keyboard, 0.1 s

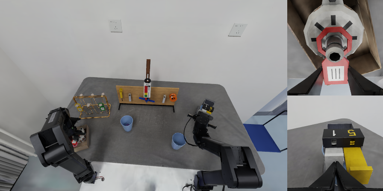R 405 701 459, 52 26 82, 84 1 -54, 0. L -426 768 309, -3 99 -16, 100 1 -9, 33. Camera 845, 1 75 67, 100 -1 0

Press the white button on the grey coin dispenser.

R> a1 L> r1 x5
